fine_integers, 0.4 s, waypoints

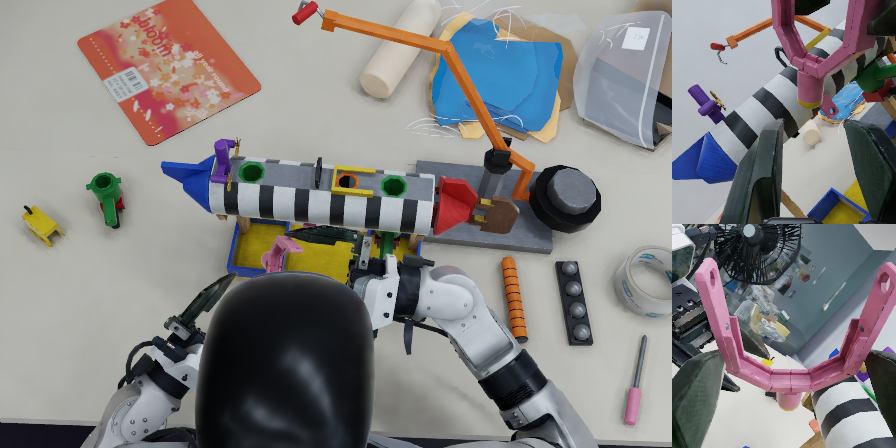R 224 29 226, 8 99 13, 77 -14 62, 73. L 223 81 180, 75 -61 26, -35 -70 -62, 33. Camera -101 -28 893, 50 1 -87, 3 -100 0
22382,2944,22578,-8200,-15519,-18300,7257,22275,8079,18045,-14660,12128,-24807,3283

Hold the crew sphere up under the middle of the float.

22373,2946,22583,-8201,-15521,-18297,6214,22097,7759,18345,-14545,12107,-24985,3350
